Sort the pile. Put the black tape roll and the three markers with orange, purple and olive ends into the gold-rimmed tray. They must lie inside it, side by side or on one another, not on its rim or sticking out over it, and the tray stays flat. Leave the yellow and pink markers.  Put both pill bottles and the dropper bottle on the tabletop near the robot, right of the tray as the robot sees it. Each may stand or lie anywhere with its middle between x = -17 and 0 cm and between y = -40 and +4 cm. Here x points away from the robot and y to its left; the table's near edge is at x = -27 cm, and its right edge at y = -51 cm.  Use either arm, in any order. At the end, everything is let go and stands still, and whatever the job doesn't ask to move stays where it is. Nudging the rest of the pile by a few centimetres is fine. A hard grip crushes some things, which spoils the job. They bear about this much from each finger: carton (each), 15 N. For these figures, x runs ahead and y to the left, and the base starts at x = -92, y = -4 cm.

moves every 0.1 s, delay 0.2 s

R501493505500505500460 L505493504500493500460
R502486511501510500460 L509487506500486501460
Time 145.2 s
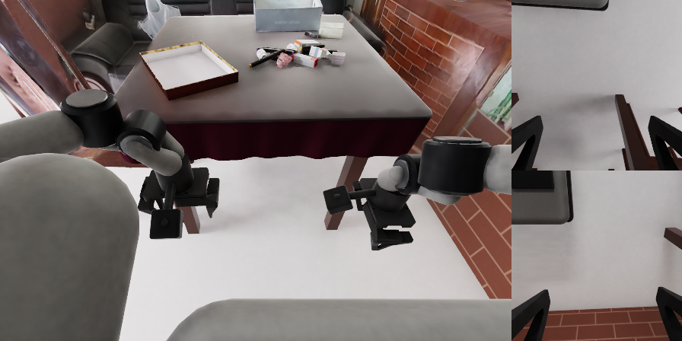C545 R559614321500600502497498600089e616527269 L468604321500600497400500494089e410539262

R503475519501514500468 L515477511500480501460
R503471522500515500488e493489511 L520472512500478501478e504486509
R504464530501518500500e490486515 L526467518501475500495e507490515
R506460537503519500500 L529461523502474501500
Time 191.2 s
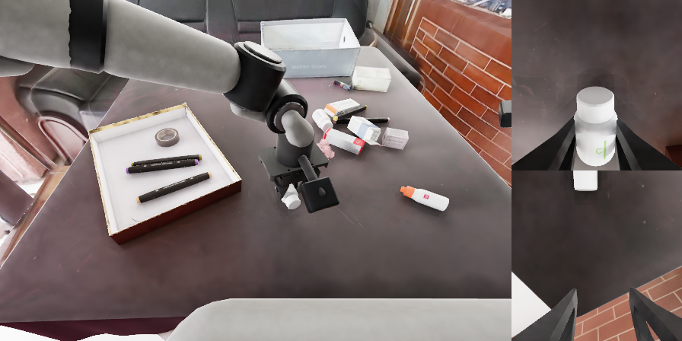C546 R608571314496600503550499587043e608497227 L515592326501600499405500468030e443501287

L502502502501500500521
L501501502
hold
L500500502
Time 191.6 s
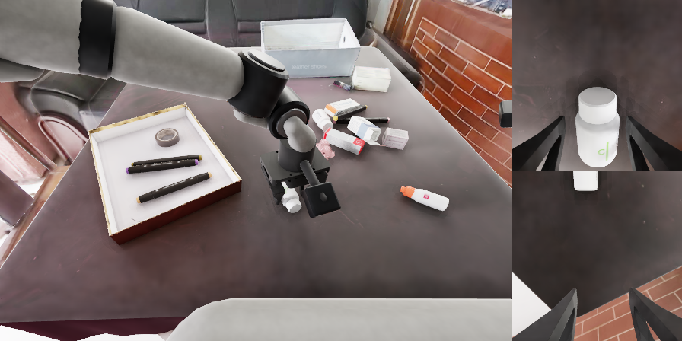C546 R608571314496600503550499587043e608497227 L515593325501600499405500468051e443501288

L500500502
L500500502
hold
hold
hold
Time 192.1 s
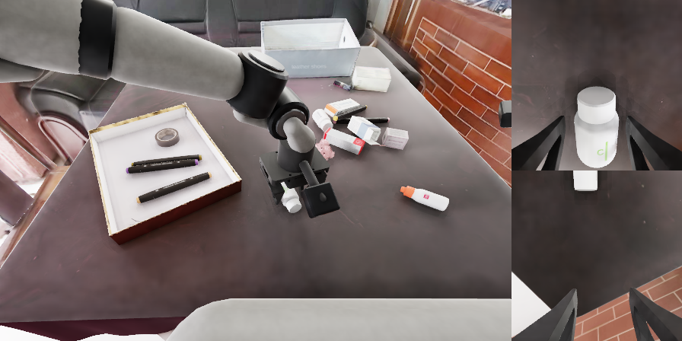C546 R608571314496600503550499587043e608497227 L515593326501600499405500469051e443501288

L501488500
L501475500
L505461512500500498500
L510453523501501497500
L517470542501501496487
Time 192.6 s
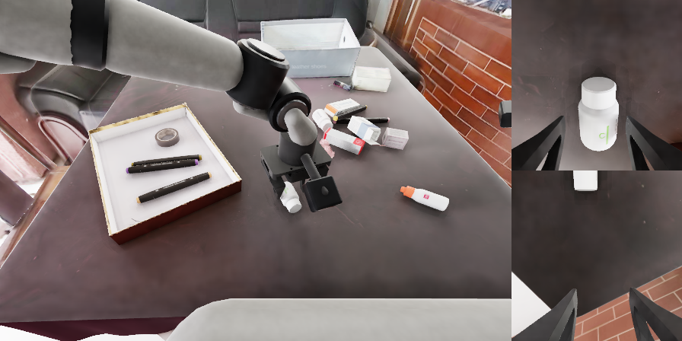C546 R608571314496600503550499587043e608497227 L517583328503600500405503470051e444500289

L523490553501501495487
L528505554500502494492e521536536
L529507552500503494500e524540535
L529506554500503493500
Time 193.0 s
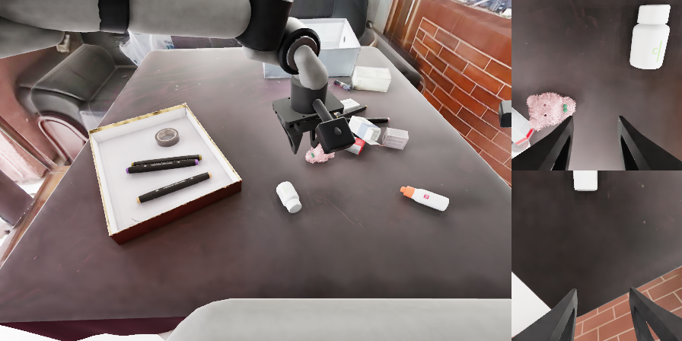C546 R608571314496600503550499587043e608497227 L526577350511599503405512471037e451506295

L527507552501503493500
L526506544501503493500
L524505538500503493500
L520504529500503494500
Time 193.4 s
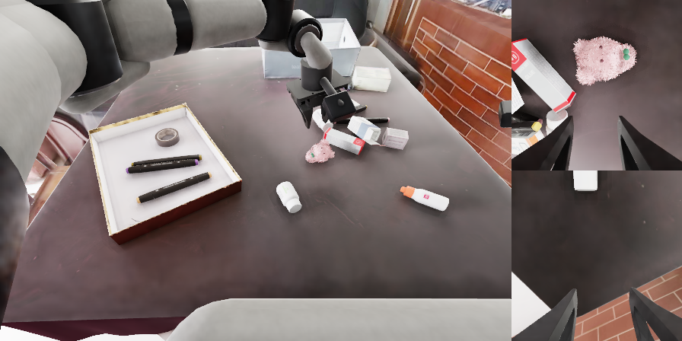C546 R608571314496600503550499587043e608497227 L534578370520598506406521474037e461517304

L516505522500503495500
L512504514500502497500
L509502509
L505501502
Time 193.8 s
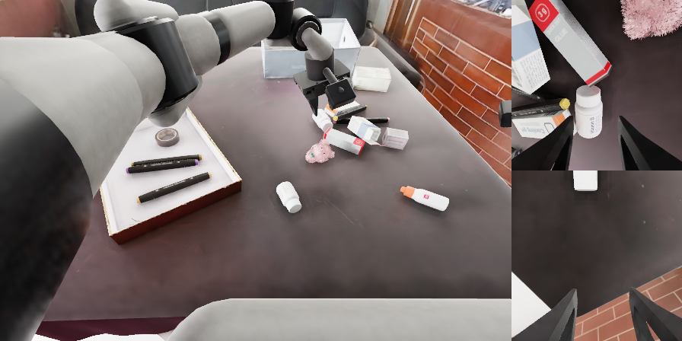C546 R608571314496600503550499587043e608497227 L540579381527596507407528477037e473522308

L502500500e500504501
Le496504501
hold
hold
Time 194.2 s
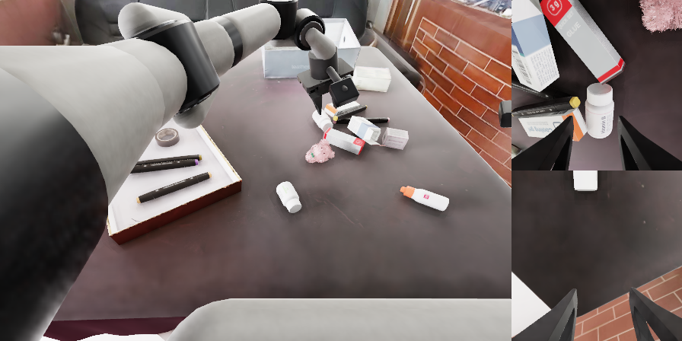C546 R608571314496600503550499587043e608497227 L542579381528596506407529478037e477524309

L498499500
hold
hold
hold
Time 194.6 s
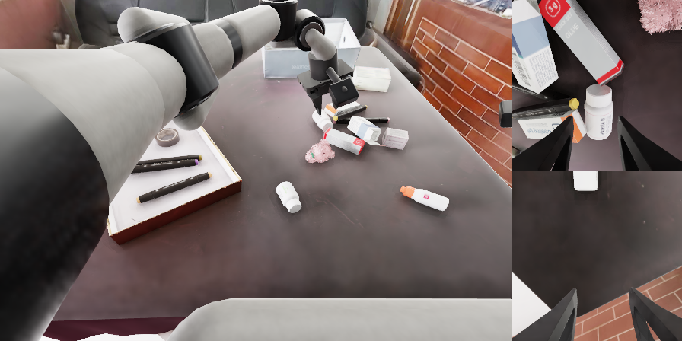C546 R608571314496600503550499587043e608497227 L542579381527596506406528478037e477524309

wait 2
L501513500500500499500
L501525501
L504531502
L508529501
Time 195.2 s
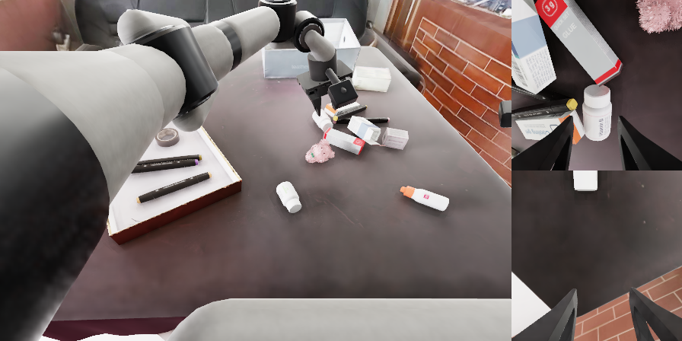C546 R608571314496600503550499587043e608497227 L541585382527596506407528478037e478527309

L511519499
L508515498
L503509499500500499463
L501504500500500499463
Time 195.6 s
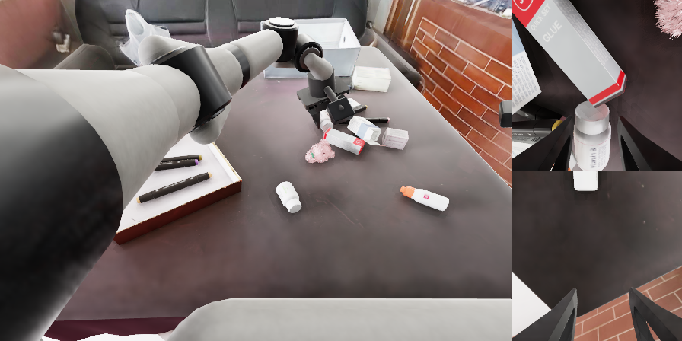C546 R608571314496600503550499587043e608497227 L543592382527596506407528478037e480530310

L501501500500500499471
L501501500500500500472
L502501499500500500472
L498497499
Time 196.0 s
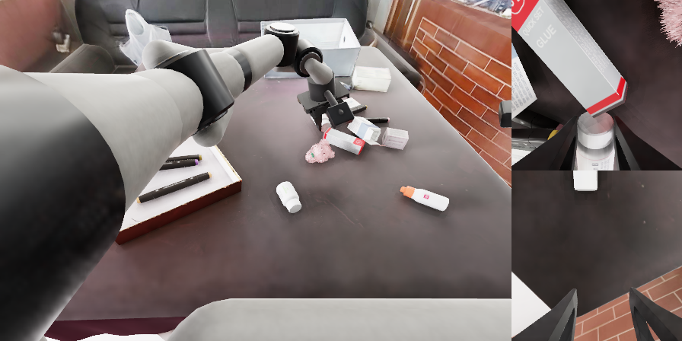C546 R608571314496600503550499587043e608497227 L544592382528596506407528478029e479530310

L495492499
L491482499
L490472499
L491468496e478489498
L493471492e476490497
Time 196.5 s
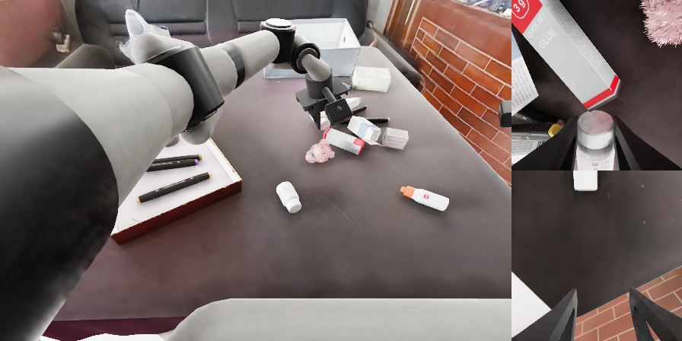C546 R608571314496600503550499587043e608497227 L542587381529596505407530478029e476528309

L494485494
L495496499
hold
hold
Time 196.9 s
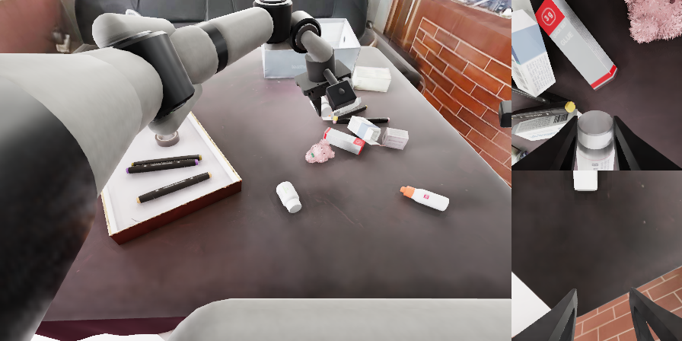C546 R608571314496600503550499587043e608497227 L540579379529596506407530479029e470525309

hold
L501500487499500502490
L502500475499500503490
L504498457499501505490
L504495449500500505490
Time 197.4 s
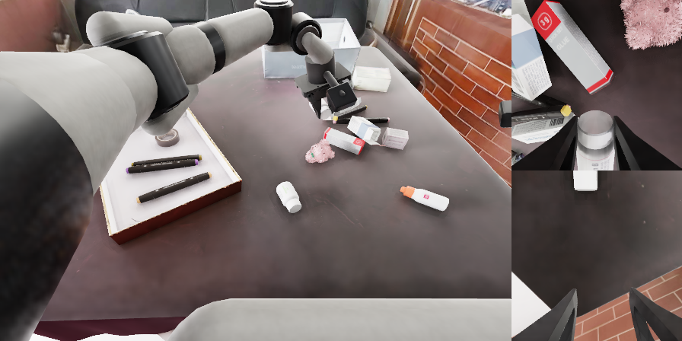C546 R608571314496600503550499587043e608497227 L541580371525597505406526478029e465523307

L504496441499500506490
L503496440499499506490
L504496440499500507490e484486490
L505497440499500507490e490489492
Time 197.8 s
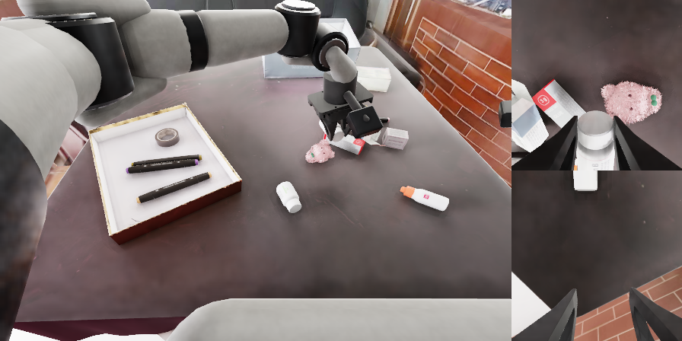C546 R608571314496600503550499587043e608497227 L543580350518598503404518477029e457518304

L505503445499500507490
L503507450499500507490
L503512462499500506490
L503517468499501506490
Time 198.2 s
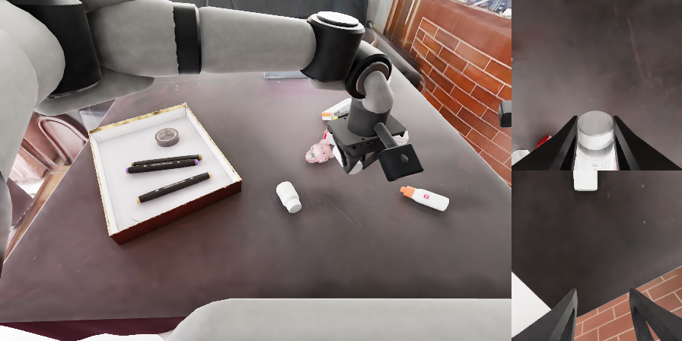C546 R608571314496600503550499587043e608497227 L545581328509600502403509476029e455514301

L503521480498501505490
L503522488499501504490
L502517497
L500515501
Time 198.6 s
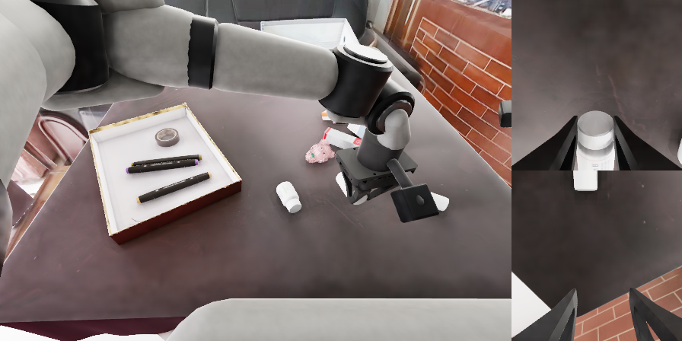C546 R608571314496600503550499587043e608497227 L546589318501600499403501477029e458514302

L501508502500500499518
L502504502501500499518
L501502502501500499516
L501501502
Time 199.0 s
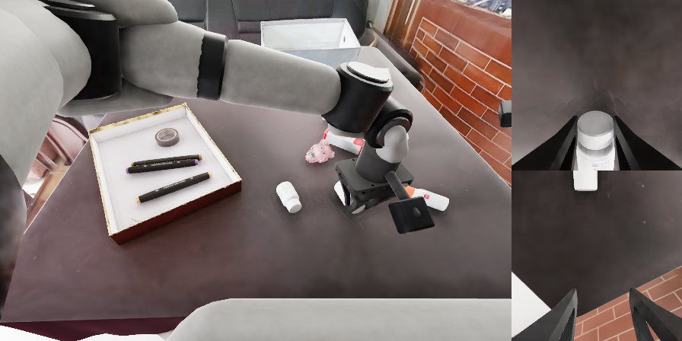C546 R608571314496600503550499587043e608497227 L545592318500600499403500476042e459515303

L501501502
L502501501
L501501501
hold
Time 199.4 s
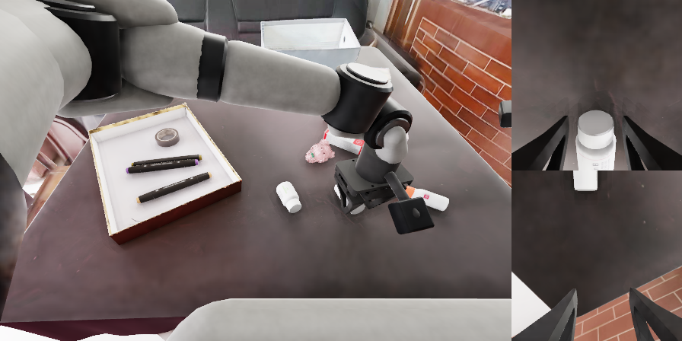C546 R608571314496600503550499587043e608497227 L546592319501600499403500477045e459515303

hold
hold
L500485500
L500471500
L491451497
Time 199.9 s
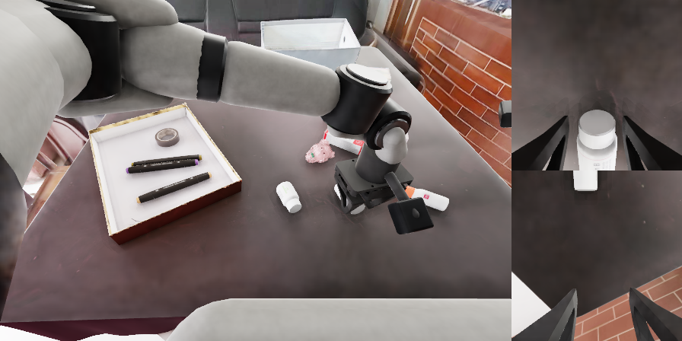C546 R608571314496600503550499587043e608497227 L546592319501600500403501476045e458513302

L480442493
L465454489
L457469488
L461483487
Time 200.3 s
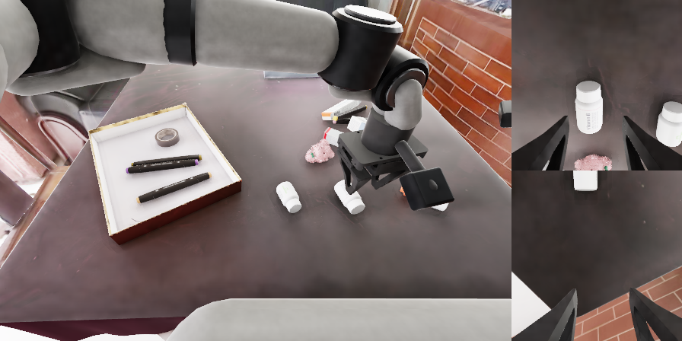C546 R608571314496600503550499587043e608497227 L540572317503600501403503477045e451506296

L471487491
L486492495e491487485
L495496496e499490492
L499498498
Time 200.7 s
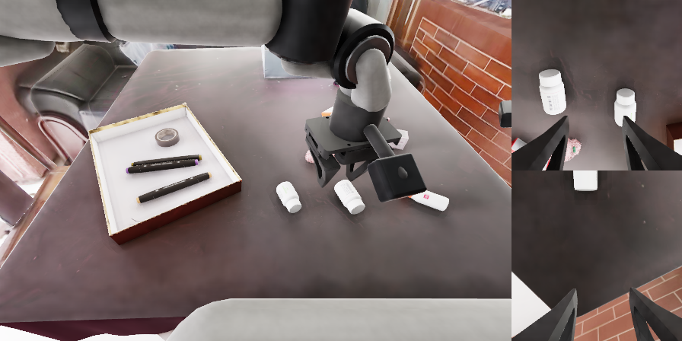C546 R608571314496600503550499587043e608497227 L528567313501600501403501476045e441501288

hold
hold
hold
hold
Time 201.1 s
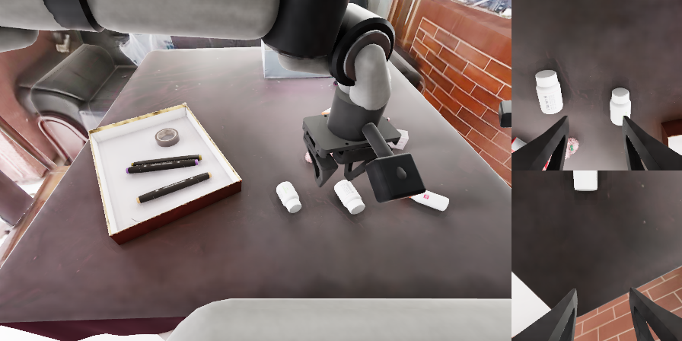C546 R608571314496600503550499587043e608497227 L528567313501600500403501476045e441499287

hold
hold
hold
hold
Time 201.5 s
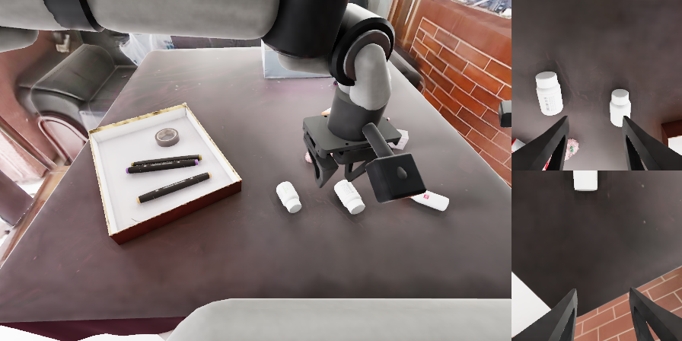C546 R608571314496600503550499587043e608497227 L528567313501600500403501476045e441499287

hold
hold
hold
hold
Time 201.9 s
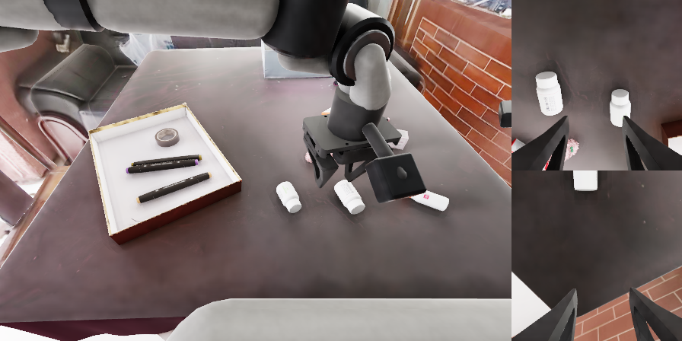C546 R608571314496600503550499587043e608497227 L528567313501600500403501476045e441499287

hold
hold
hold
hold
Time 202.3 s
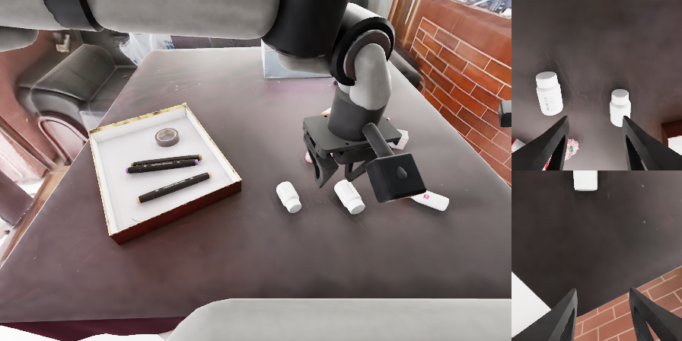C546 R608571314496600503550499587043e608497227 L528567313501600500403501476045e441499287

done
